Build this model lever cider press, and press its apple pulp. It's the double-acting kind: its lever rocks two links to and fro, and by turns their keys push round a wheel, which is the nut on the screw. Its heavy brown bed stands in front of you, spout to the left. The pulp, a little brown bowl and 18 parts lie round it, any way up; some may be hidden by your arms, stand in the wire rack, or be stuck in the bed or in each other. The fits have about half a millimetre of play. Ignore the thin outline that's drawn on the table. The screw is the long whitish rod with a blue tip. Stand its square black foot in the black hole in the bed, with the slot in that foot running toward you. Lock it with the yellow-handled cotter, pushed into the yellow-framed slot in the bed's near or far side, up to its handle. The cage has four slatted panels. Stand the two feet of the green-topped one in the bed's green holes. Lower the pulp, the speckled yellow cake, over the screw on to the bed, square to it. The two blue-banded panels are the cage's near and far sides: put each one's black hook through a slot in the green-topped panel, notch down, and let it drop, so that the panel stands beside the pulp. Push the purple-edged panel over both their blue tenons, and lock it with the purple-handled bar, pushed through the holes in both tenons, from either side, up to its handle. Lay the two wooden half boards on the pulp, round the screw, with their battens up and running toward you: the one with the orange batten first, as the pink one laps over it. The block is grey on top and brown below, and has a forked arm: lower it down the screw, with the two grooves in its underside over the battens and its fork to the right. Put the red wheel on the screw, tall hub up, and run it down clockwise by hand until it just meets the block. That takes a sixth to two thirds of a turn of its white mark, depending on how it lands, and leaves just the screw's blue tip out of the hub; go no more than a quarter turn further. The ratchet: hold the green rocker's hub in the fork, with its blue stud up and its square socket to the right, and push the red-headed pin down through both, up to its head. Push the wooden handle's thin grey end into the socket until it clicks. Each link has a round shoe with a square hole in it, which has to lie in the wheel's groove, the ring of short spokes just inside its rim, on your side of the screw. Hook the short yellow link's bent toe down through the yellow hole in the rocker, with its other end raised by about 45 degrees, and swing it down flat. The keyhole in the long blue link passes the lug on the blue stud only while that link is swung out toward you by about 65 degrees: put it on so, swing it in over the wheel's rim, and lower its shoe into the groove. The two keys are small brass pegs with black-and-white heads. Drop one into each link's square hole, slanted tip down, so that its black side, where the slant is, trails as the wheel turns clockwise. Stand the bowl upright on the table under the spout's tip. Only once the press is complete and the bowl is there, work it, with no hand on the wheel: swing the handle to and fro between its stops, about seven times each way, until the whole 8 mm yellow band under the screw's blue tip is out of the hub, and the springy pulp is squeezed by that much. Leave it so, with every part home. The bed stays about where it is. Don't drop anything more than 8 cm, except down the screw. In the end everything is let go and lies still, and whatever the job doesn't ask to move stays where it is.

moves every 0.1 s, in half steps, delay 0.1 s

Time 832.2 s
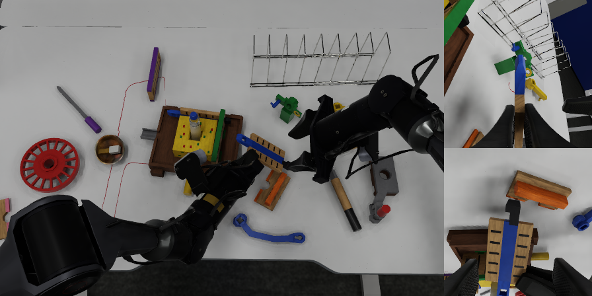C566 R531682331446584502491497400061 L515692332551532580550414503008

R523482479537472478500
R523480483539470478500
R525480485539470478500
R525480485539470478500
R523480485539472478500
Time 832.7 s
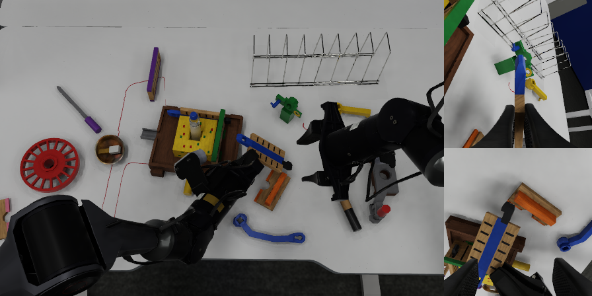C566 R534677326454588512509518402061 L515692332551532580550414503008

R523480487539470478500
R522482491535474480500 L492470496502500494493
R520484493531476483500 L484442495503498488493
R516486495529480485500 L476420493503498484493
R512490499521486487500 L478442493501500488493
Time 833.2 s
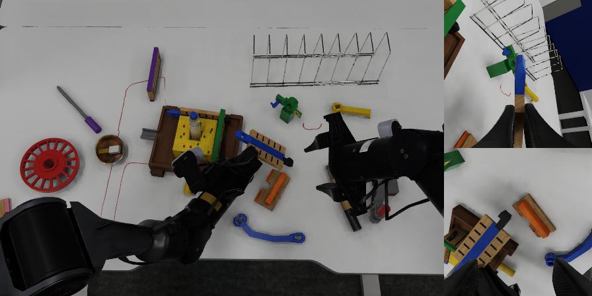C566 R538673321460589524529536411061 L515686332552528581547412501008

R512490501521486487500 L476444493499500488493
R514488499523484487500 L476442491497500488493
R514486497527480485500 L473430489499500484493
R510488502522484489500 L482450491499500488493
R510488504521484487500 L482450493497500488493
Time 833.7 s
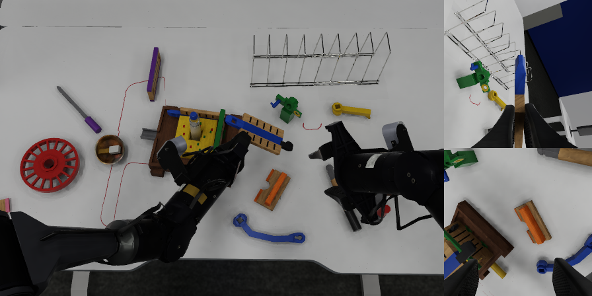C566 R540671318464588531541545421061 L511668332554519582535406498008

R512488501523484487500 L480444493497502486493
R514486499527482485500 L476432493497502482493
R510488502523486487500 L482452493497500486493
R510488502523486487500 L484450493497502486493
R510486502523484487500 L484442493497502486493
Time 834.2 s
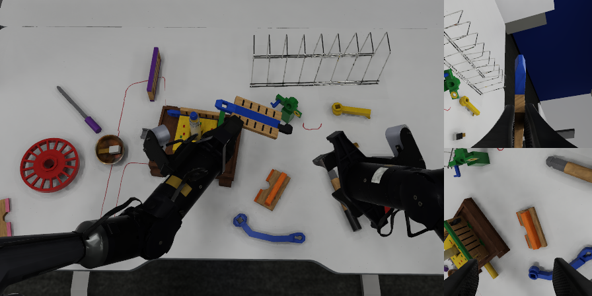C566 R541669316466586538551551431061 L508654331555511582524403497008

R512484499527482485500 L480430493497502482493
R510486504521484487500 L486448495499502486493
R510486504523484487500 L486442497499502484493
R510486502525484487500 L486434497499502482493
R510484500527482485500 L484418495501504480493
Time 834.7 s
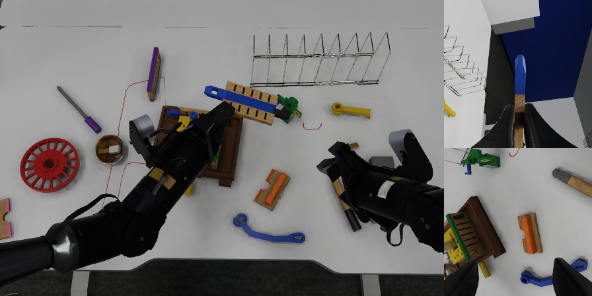C566 R543667313468584545560554442061 L504642331556505582514401497008

R508486504521486487500 L490438496499504486493
R508484504523486487500 L490438494499504486493
R508484502525484487500 L490432494499506484493
R508484500527482485500 L486420495501506482493
R506486504523486487500 L488438495499504486493
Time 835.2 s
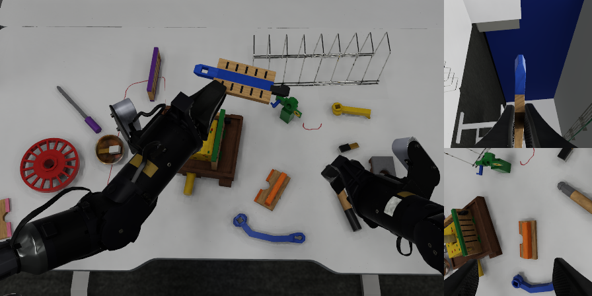C566 R544666311469579553570556456061 L501624331558496582500400495008

R506484504523486487500 L488438495499506488493
R506482502525484485500 L488432495499506486493
R506482500529482483500 L484422495499506484493
R504484504523486487500 L490438492499506488493
R504484504523486487500 L488438495498506490493
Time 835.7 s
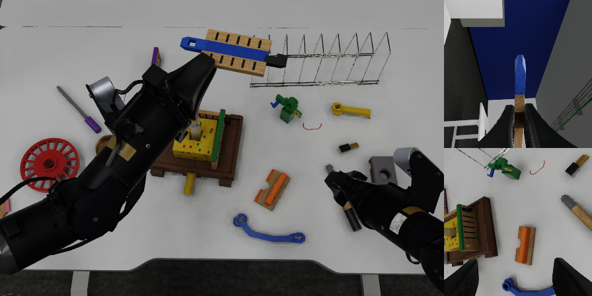C566 R546664309470575559577555468061 L499611331558489580491401493008

R504484502525484487500 L488434495497508488493
R506482500529482485500 L486422495495510486493
R504484502523486487500 L488440495496508490493
R500486506516490491500 L488442503488510497493
R498486510512494493500 L487438513480514499493
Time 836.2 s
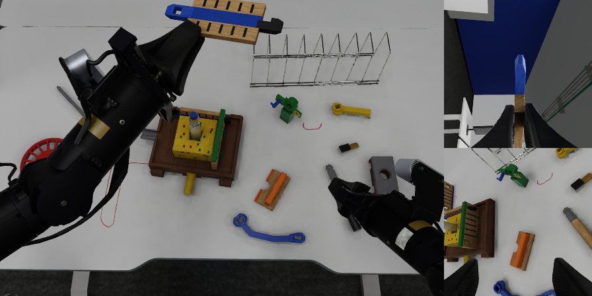C566 R547663307470570565583552482061 L495595331560485578483402495008

R498488510510496496500 L490452510482512499493
R498488510508498498500 L497496516474512507493
R498488510508498500500 L501538526465510516493
R498490508506498500500 L501572532455508520493
R498492506 L499594532453504522493
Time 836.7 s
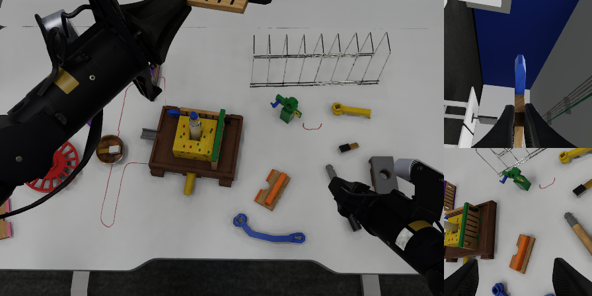C566 R546662308470568567585551486061 L492592335565502576486402514008

R500496502 L499580522465502518493
L499578518467502516493
L495580518467502514493
L495574516469502513493
L493580512467500514493
